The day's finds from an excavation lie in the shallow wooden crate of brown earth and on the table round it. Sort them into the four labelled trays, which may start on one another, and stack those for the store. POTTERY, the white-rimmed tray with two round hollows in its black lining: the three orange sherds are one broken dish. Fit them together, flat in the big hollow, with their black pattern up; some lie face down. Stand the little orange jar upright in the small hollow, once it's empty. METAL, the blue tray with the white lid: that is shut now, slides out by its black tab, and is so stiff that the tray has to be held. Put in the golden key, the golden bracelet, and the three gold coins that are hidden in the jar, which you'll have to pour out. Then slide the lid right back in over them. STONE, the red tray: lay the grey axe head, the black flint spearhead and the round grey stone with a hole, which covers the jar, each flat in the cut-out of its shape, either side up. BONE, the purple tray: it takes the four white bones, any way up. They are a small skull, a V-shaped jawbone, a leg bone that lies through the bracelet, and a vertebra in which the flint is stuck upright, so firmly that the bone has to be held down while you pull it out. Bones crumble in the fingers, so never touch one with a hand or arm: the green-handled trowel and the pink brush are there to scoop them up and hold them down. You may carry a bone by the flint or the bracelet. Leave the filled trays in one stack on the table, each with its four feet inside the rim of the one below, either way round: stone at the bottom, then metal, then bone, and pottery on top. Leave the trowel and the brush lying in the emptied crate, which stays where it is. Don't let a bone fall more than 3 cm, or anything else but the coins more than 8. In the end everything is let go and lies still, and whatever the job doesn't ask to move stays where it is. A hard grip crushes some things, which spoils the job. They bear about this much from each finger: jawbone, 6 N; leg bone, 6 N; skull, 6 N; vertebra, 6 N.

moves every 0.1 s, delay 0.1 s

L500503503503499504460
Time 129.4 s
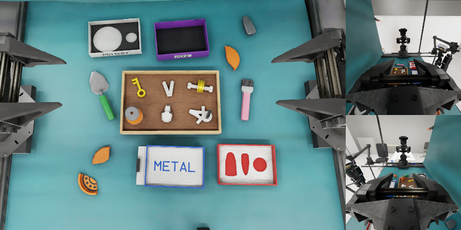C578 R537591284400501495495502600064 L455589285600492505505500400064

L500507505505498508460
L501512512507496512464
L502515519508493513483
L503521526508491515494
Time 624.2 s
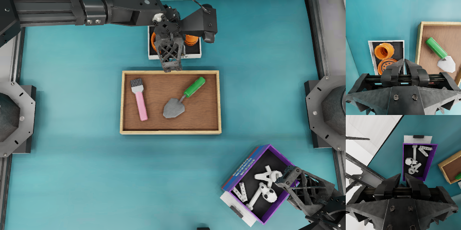C578 R563639234501600497428503569013 L503661329528596504502504400003

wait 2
L499503500
L500504500
L499508500
L499510500
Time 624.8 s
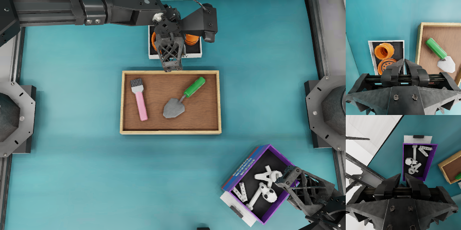C578 R563639234501600497428503569013 L504661330529596505502504400003

L498511498
L496513499
L496514498499501503497
L495514498498501503497
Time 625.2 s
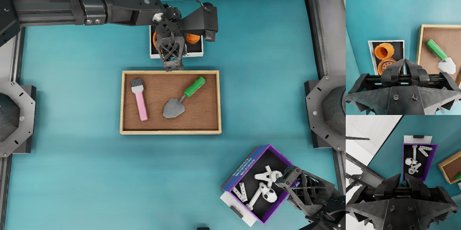C578 R563639234501600497428503569013 L505660330531595506502505400003

L495514498498501503497
L495514498499501503497
L496513498499500503497
L495514499499500503497
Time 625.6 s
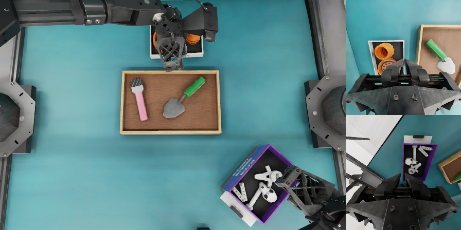C578 R563639234501600497428503569013 L505661330531595505502505400003

L495511499499500503497
L497508499
L498504499
L498503499
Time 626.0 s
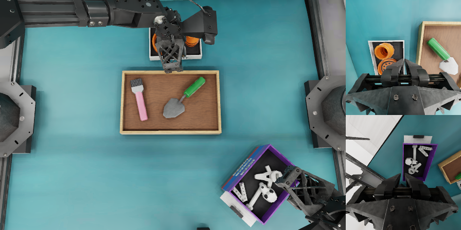C578 R563639234501600497428503569013 L504663330529596504502504400003

hold
hold
hold
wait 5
L501499500500500500514
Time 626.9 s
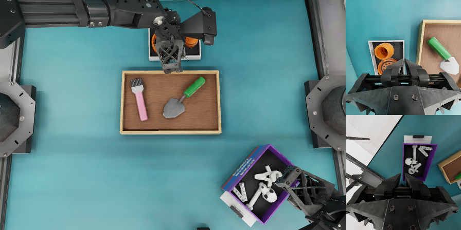C578 R563639234501600497428503569013 L504664330528596504502504400003

L500500500500500500509
L500500501500500500506
hold
hold
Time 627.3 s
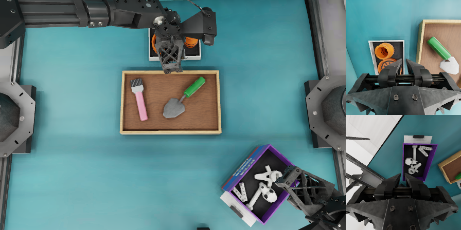C578 R563639234501600497428503569013 L503664329528596504502504400012

hold
L501498500
L501497500
L501485500
L502473501
L503467501
L505465502501500497500
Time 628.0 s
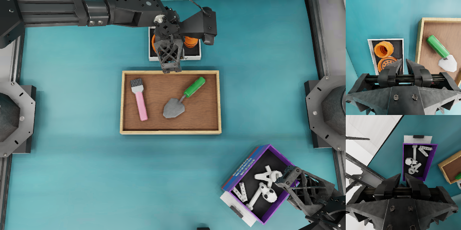C578 R563639234501600497428503569013 L502662329525597503501503400012

L505473503501500496500
L504482502501499497500
L503486502
L504488501
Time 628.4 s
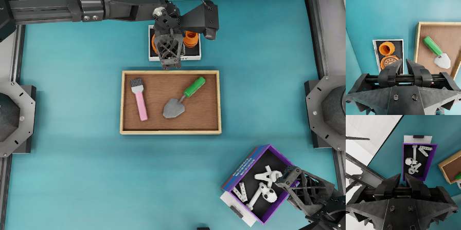C578 R563639234501600497428503569013 L503657329526597503501503400012

L504487502
L504489502
L503490502
L502494501
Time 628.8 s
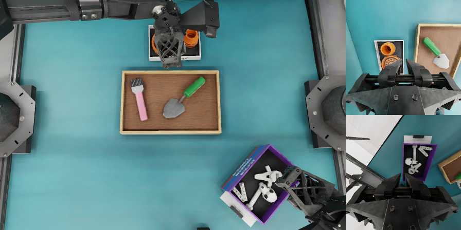C578 R563639234501600497428503569013 L503655329527596504502503400012

L501496500
hold
hold
hold
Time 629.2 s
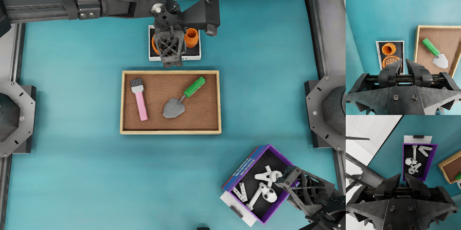C578 R563639234501600497428503569013 L504654329528596504502504400012

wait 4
R496501505500502500500 L496499497
R493502511500504500500 L492498493500501501500
R485504522500508500500 L481496486500502503500
R481505532500511500500 L473495479500503504500
R485504527500510500500 L477497481499503504500
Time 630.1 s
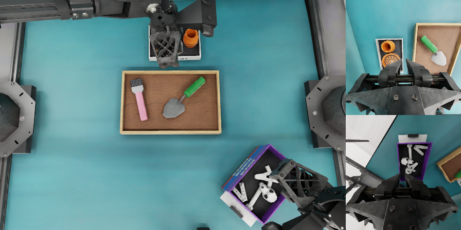C578 R560640238500600497432503573013 L500651327528596505501505400012

R484504528500510500500 L474498479499503504500
R482503530500510501500 L470497477499503505500
R479504536500513500500 L466496475500503506500
R486503526500509500500 L476499481500503505500
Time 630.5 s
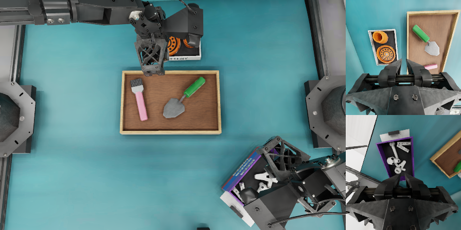C578 R553642248500600497442502582013 L492648321525597504497504400012

R486505526500509500500 L475500481500503505500
R484507528500509499500 L470500479499503505500
R480508536500512499500 L465498476499503506500
R485505526500509500500 L475501481499502505500
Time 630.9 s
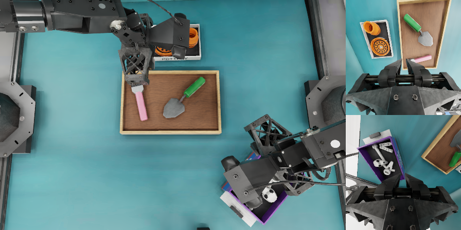C578 R547643258499600497452502588013 L484644314522598503494505400012

R484503524500508500500 L474502482500503506500
R481503526500508500500 L469502479500504507500
R475503534500511501500 L465499475500505507500
R482501525500508501500 L474503481499504506500
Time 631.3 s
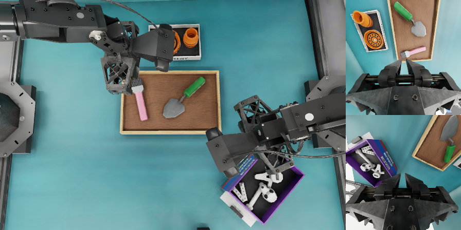C578 R541645268500600497463503593013 L475641307518598503490505401012

R482501525500507501500 L474502482499504506500
R479502527500507501500 L469502481500505507500
R474502534500509501500 L465500476500507507500
R481500526500507501500 L474503481500505506500
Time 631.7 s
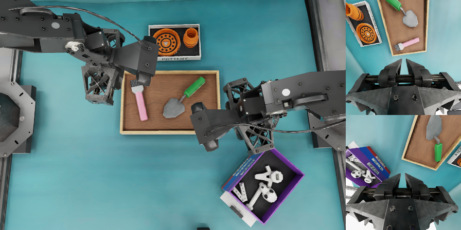C578 R535647277500600497472503596013 L467638301515599503484505401012

R482501525500506501500 L474503482500504506500
R479502528500506501500 L470503481500505507500
R475503535500508501500 L465501477500507508500
R482500526500506501500 L475504482500505507500
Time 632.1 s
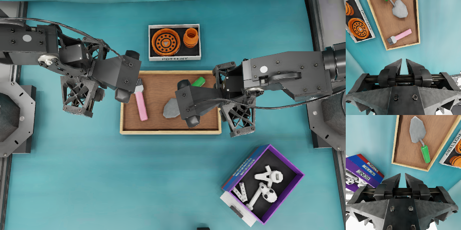C578 R529648287500600497480503598013 L459635294512599503478505403012

R482500525500505501500 L477505485500504507500
R479501527500504501500 L476505486500504507500
R476501535500506501500 L474504484500505507500
R483500527500505501500 L480507488500503507500
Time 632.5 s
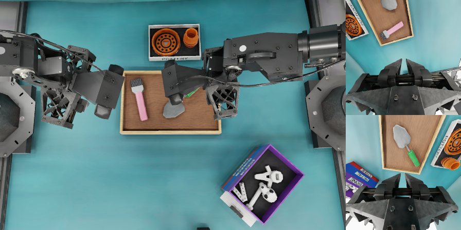C578 R522650296499600497486503599013 L452632289509600502472505404012

R482500526500504501500 L485508492500502506500
R479500528500504501500 L487509494500501506500
R476500535500505501500 L488509495501501506500
R483499527500504501500 L491510495500501505500
